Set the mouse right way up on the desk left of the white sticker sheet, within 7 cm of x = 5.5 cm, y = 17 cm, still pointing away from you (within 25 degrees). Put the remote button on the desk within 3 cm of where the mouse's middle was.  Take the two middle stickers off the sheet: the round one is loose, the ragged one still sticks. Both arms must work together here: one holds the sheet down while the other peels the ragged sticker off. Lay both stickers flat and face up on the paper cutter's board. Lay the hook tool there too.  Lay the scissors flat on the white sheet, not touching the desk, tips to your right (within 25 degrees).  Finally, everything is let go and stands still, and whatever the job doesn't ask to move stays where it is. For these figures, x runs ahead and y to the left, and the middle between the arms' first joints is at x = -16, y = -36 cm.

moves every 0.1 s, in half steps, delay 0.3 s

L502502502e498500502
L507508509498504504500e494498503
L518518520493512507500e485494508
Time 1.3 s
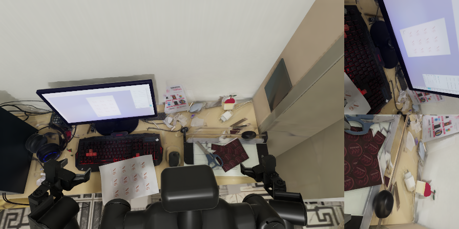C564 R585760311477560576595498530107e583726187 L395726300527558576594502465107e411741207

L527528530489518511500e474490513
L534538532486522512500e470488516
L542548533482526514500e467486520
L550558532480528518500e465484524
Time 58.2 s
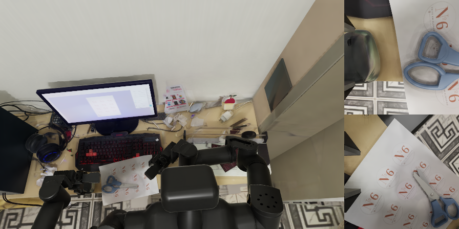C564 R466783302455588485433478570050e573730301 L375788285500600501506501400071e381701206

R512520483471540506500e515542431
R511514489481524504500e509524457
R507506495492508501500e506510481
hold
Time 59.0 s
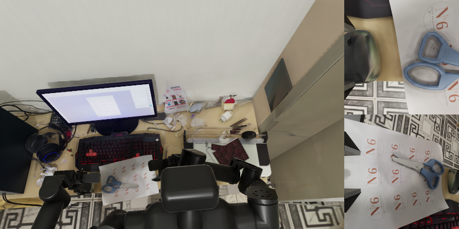C564 R464787296435575485476500597050e577747281 L375788285500600501506501400071e381701206

L509484523499528508500e483478526
L527470546500556516500e469458553
L557466563498582518500e462446580
L595476564494602513500e463446606
L634492557493614509500e470456627
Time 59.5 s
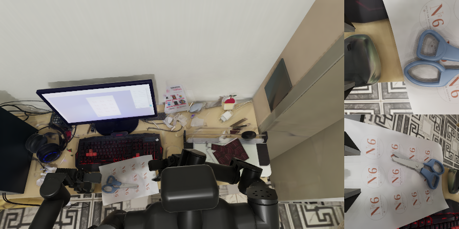C564 R464787296435575485477500597050e577747281 L377786289496600501491500400071e379698211

L667508531490618503500e483476639
L687522501485618494500e497498641
L685528473485608490500e510518630
L662524458488592486500e519528609
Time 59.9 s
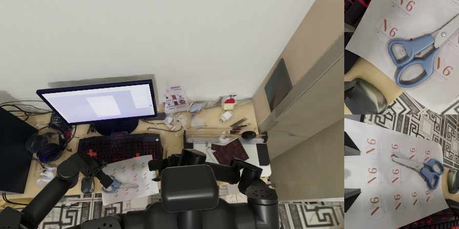C564 R464787296435575485477500597050e577747281 L397781302488599505426494433071e373689231

L626516455490572487500e520530581
L578510469493542491500e516524548
L534506484497516496500e508512519
L509502495
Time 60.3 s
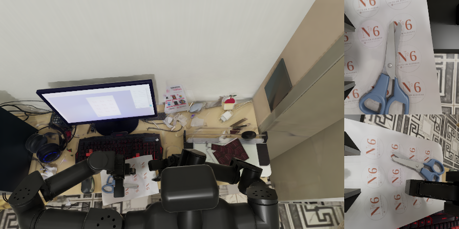C564 R464787296435575485477500597050e577747281 L431785298497600502400497499071e374691254

hold
hold
hold
R492506499500500500460 L502506498500500500490
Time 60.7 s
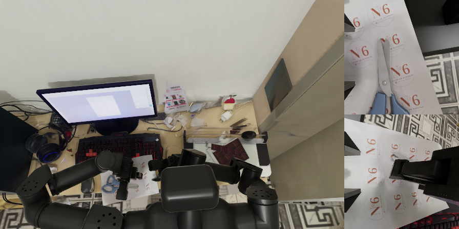C564 R464787296435575485477500597050e576747281 L438786295500600500401500512071e376693260

R486510498500500500460 L502514498500500500490
R486514498500500500462 L502518496500500500493
R486516496500500500481 L501520494
R490518497500500500495 L499520494
R493518495 L499520496
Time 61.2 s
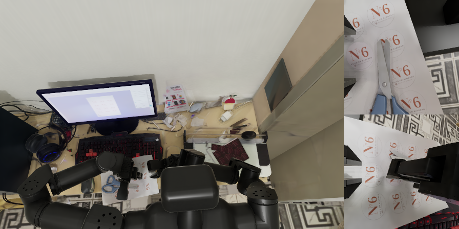C564 R462787297435575485477500597012e575747281 L438788295500600500401500512063e376694260

R496518498 L499520496
R496516498 L500520496
R500514498 L499518496
R504512497 L498514498
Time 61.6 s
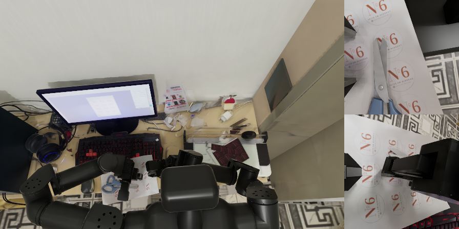C564 R460790296435574485477499597000e574748280 L438791295500600500401500512062e377695261

R506512499 L498512498
R506512499 L500510498
R504510499 L499506496498500500480
R504508499 L498504498498500500480
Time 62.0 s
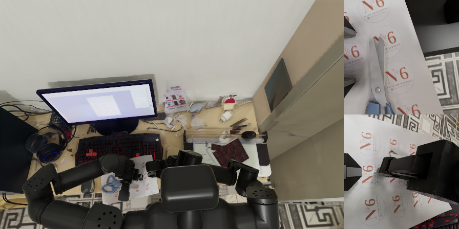C564 R460792296435574485477499597000e574748280 L438794295500600500401500512062e377696262

R504508499 L496504500500500500486
R504508499 L498504498500498500492
R504508499 L498504498500498500492
R504506499 L498504498498498500492
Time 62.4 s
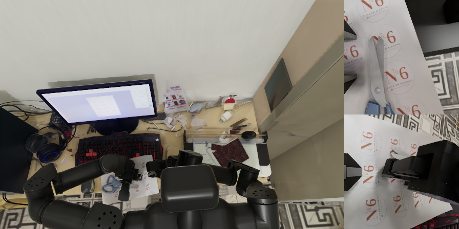C564 R460792296434574485477499597000e574748279 L438795295500600500401500512051e377696262

R504506499 L498500498498500498490
R504506499 L498496498499500494490
R504506499 L498492498499500492490
R504506499e503494508 L498490498499498492490
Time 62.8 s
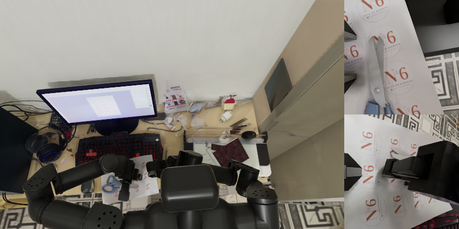C564 R460792296434574485477499597000e574748279 L438795295501600500401501512051e377696262

R504506499e505494511 L500490498499498492490
R504506499 L500488498499500492490
R504506499 L498480500
R504506499 L498472504
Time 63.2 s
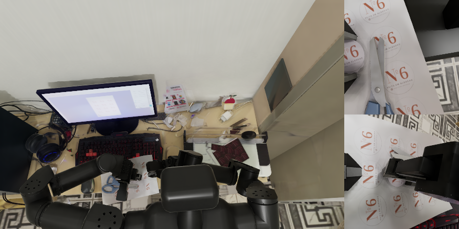C564 R460792296434574485477499597000e574748280 L438793294506600499401506512050e376695260

R504506499 L500480504
R504500499500500498528 L500480504
R504494499500500498528 L498474502
R504488502500500498522 L498470504
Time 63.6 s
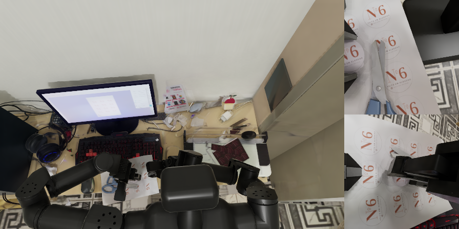C564 R460792296434574485477499597000e575747281 L438790294509600499401509512050e375693258

R503484504500500500506 L498470504
R500480504 L500470504
R500478504 L500470504
R500476504 L500470502
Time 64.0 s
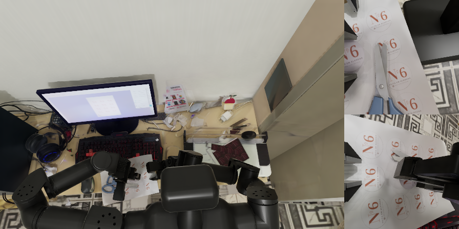C564 R461792296436575485477500597027e575747281 L438785294509600498401509512050e375692256

R501476504 L498468502
R501478504 L498468504
R500484504 L498482504
R498488504 L500494504
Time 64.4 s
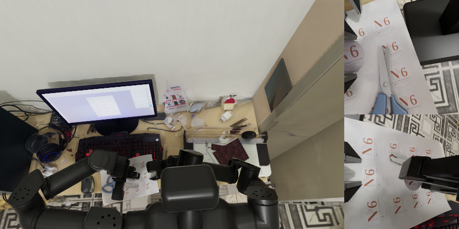C564 R462789296435575484477500597027e575747282 L438779294509600498401509512050e374690255

R498492504
R498492504
R498492504
R498492504
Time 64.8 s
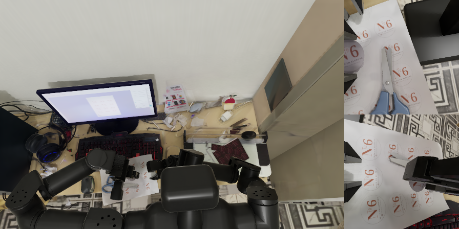C564 R462788296435575485477500597027e575746282 L438776294509600499401509512050e374690254

R498494502
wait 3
R498496498e497498506
R493488489502496498500e493486523
R491484479505488493500e486472549
R494480469507482489500e479454568
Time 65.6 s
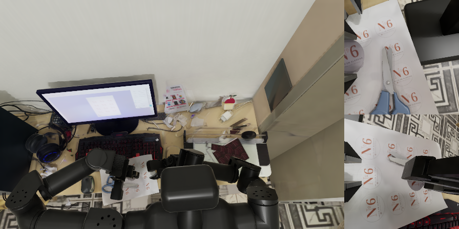C564 R462787296435574485477500597027e575745283 L438776294509600499401509512050e374689254

R508484467510478483500e480438580
R532496470515476474500e477422588
R559508479518476466500e477408586
R584516492521476462500e478400580
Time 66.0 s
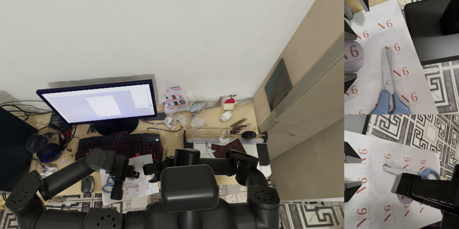C564 R461784290441578481468500595027e573739293 L438776294509600499401509512050e374689254

R603520511525478459500e481396568
R612518526526482457500e481402556
R607512533525486463500e483412542
R589506533520490470500e488430529
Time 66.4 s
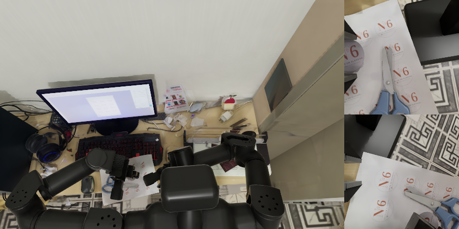C564 R475786285465592482453500588027e568722308 L438776294509600499401509512050e374689254

R558502523513494479500e492458515
R523500513507498493500e495482505
R506502503
hold
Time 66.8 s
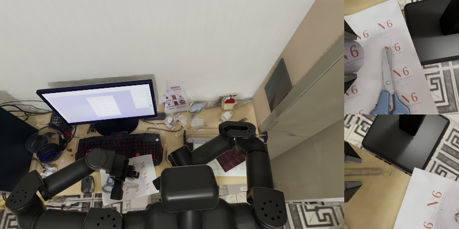C564 R494788290489599493446500584027e566706316 L438776294509600499401509512050e374689254

hold
hold
R500512500
R498524500
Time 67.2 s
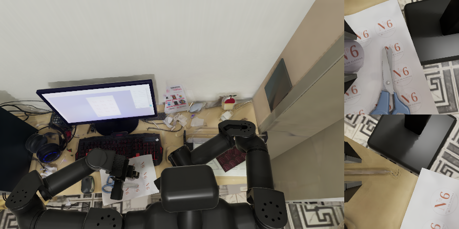C564 R496788291491599495445499584027e565704317 L438776294509600499401509512050e374689254

R498530500
R500530496e488494502
R500522498e489488505
R501514504
R501508504
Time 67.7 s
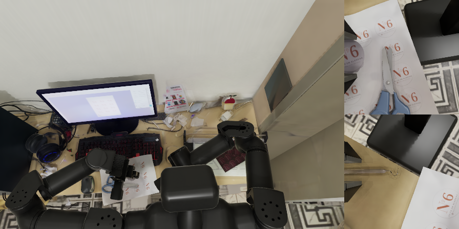C564 R495792291491599495445499584027e565705317 L438776294509600499401509512050e374689254

R500508502
R500506500500500500491
R500506500500500500491
R500504500500500500475e494492503
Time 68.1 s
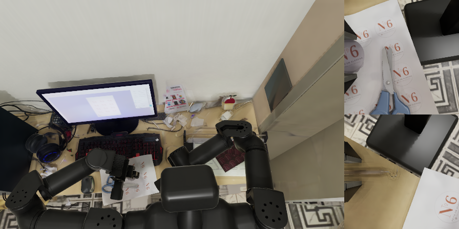C564 R495794291491599495445499584027e564704317 L438776294509600499401509512050e374689254

R500504500500500498480e494492503
R500502504502500498490
R502502502500500500495
R502502502500500500495
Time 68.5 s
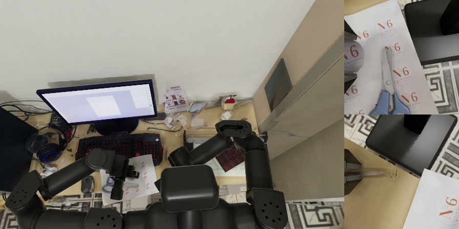C564 R495795291491599494445500584008e563704317 L438776294509600499401509512050e374689254

R502502502500500500495
R500498496
R497494490
R493494479
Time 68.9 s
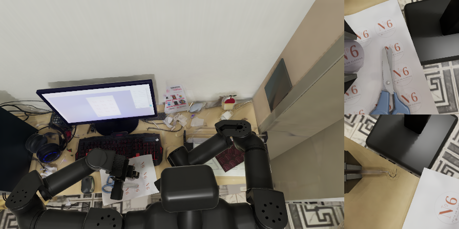C564 R495795291491599494445500584006e563703317 L438776294509600499401509512050e374689254

R488494468
R486496466
R489496474e480496501
R489496474e477492503
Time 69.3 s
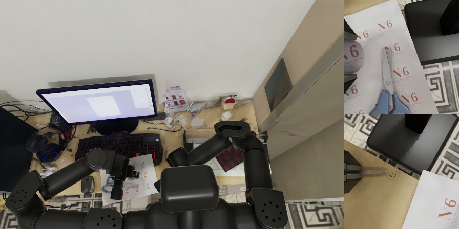C564 R495795289492600496445499584006e562705317 L438776294509600499401509512050e374689254

R490496481
R490496470
R489496476
R492486487e483478506
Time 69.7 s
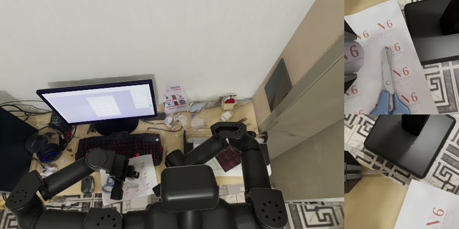C564 R494794284491600495445499584006e559706316 L438776294509600499401509512050e374689254

R495474493e482462512
R495468505
R494468501
R492470499
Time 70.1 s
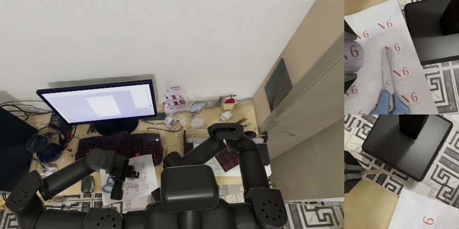C564 R493793279491599494445500584006e556706316 L438776294509600499401509512050e374689254

R494470497e485454510
R495468495e482444512
R497468506
R498468500
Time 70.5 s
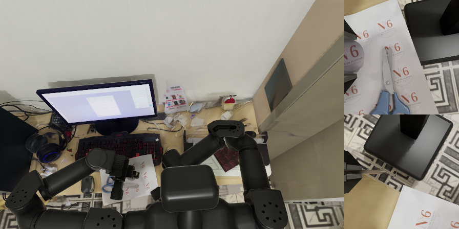C564 R492787279491599494445500584006e555702317 L438776294509600499401509512050e374689254

R494470497
R494482499e492470503
R496492500e492474503
hold
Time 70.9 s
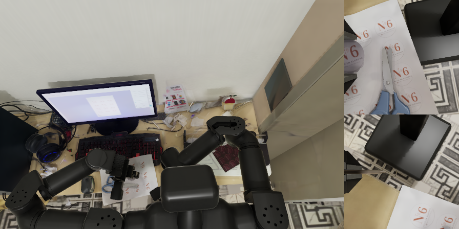C564 R492781279492600495445500584006e553694319 L438776294509600499401509512050e374689254

hold
R499500496
R499500496
hold
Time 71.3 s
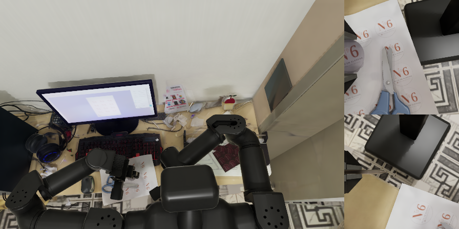C564 R492780280491599495445499584006e552691319 L438776294509600499401509512050e374689254

hold
hold
hold
R501500504500502500495e502500500
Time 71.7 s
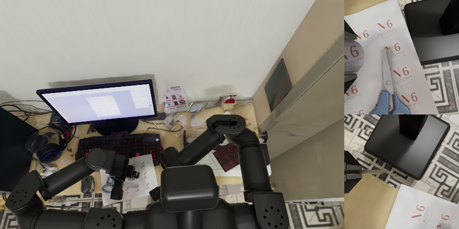C564 R492780279491599495445500584006e553691319 L438776294509600499401509512050e374689254

R506500515500508500495e516502502
R514500530498518500495e536504502
R521502545496526501495e558506503
R529504558494534503495e577508499
R542506568494542503495e593510495
R557506576494548503495e604512487
R570508581494552501495e614512478
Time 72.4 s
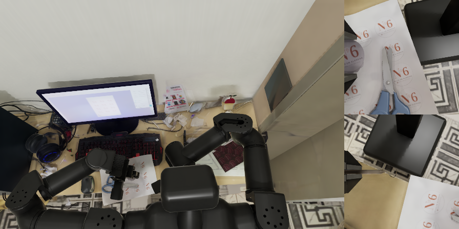C564 R495780285490599494457501590006e561692319 L438776294509600499401509512050e374689254

R586510585494556501495e619510466
R601512583496560501495e625508453
R617512579496564501495e626504439
R630512573496564500495e624502427
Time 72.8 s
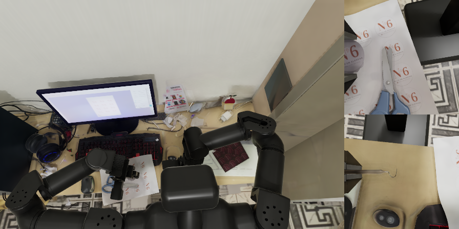C564 R508782301486599494489505599006e582693316 L438776294509600499401509512050e374689254

R645512564496566498495e617498416
R653510551498566498495e609492405
R663508538500564496495e598488395
R664506524500560496495e586486392
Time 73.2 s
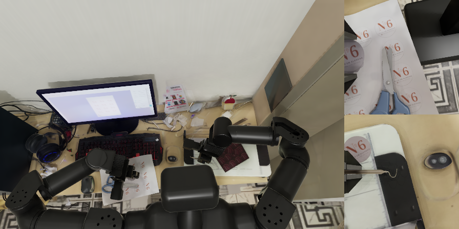C564 R532784316484599497533508594006e607694303 L438776294509600499401509512050e374689254

R664502512501558494495e570482392
R657500499501556494495e557480396
R646496490501550494495e545478401
R633494482501544492495e533478409
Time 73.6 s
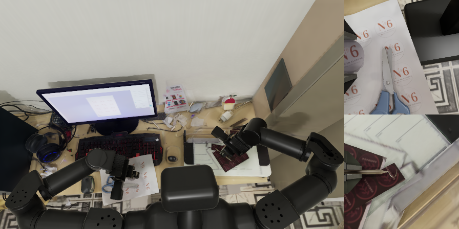C564 R564785323486599504570507571006e625691283 L438776294509600499401509512050e374689254

R615492480501538492495e524480422
R594492477501530494495e516482435
R569492482502522496495e510486451
R542496489502514496495e506492470
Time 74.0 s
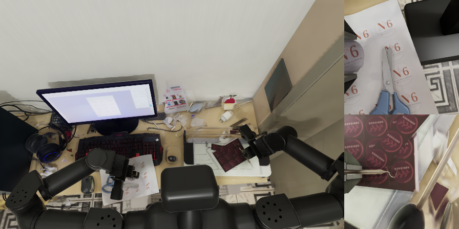C564 R591784321493599508589503545006e634687264 L438776294509600499401509512050e374689254

R519498496500506498495e501496488
R504500499
hold
hold
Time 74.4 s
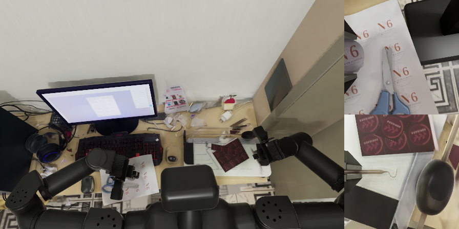C564 R603783318497599510595499532006e636685256 L438776294509600499401509512050e374690254

hold
L501500504e501502506
L512504516e505504521
L526508531500496500490e511510542
L541512545e519514561
L554516555500496500490e529518578
L569516563502494502490e539520590
L585518565502494502490e552522599
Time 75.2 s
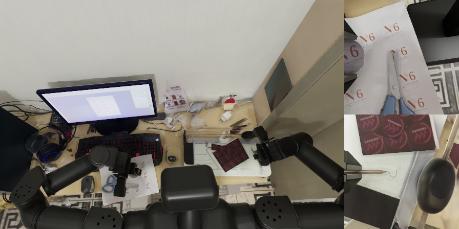C564 R604783318497599510595500532006e636685255 L442777299509600499401509510050e376691260

L599520565500494500490e566524603
L611522562500494502490e580526605
L622520556500494504490e594528602
L633518545498494504490e605526594
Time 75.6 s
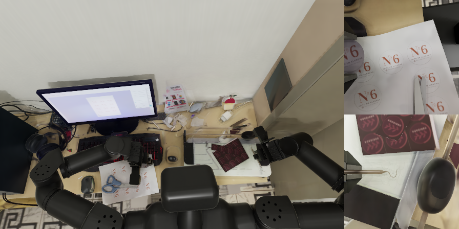C564 R604783318497599510595500532006e636685255 L456780312508600501400508504050e384695277

L639514535500494502490e612524585
L642510524500492502490e618520571
L640508509498492504490e622518559
L633506496500494504490e621516545
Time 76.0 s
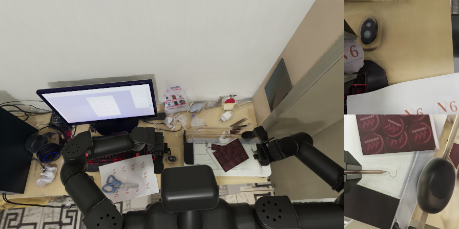C564 R604783318497599510595500532006e636685255 L480783324506600501400506497050e403699296

L625502487500494504490e615514532
L611500480498496504490e606510523
L598498476498496504490e593508514
L580498476498496504490e578506508
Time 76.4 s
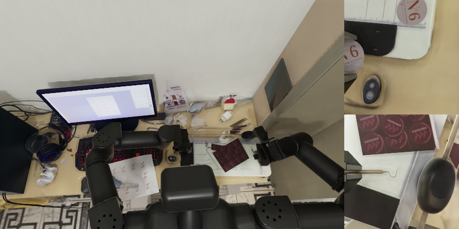C564 R604783318497599510595500532006e636685255 L507784326503600501401503490050e426703308

L559498479e558504503
L534498488e532502500
L513500494e514502500
L504502497
